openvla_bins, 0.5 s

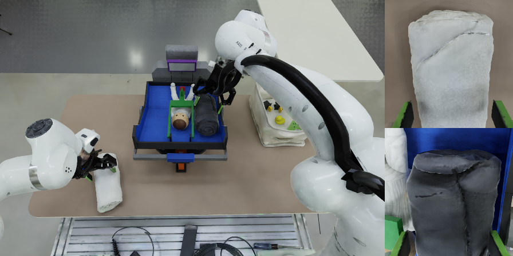R 51 -74 847, -37 77 52, 93 29 23, 86. L -338 175 866, 14 51 85, 94 -33 4, 87. Camera 897, 3 -55 -83

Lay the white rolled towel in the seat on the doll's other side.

145 91 104 128 128 128 250 131 139 147 128 128 127 255
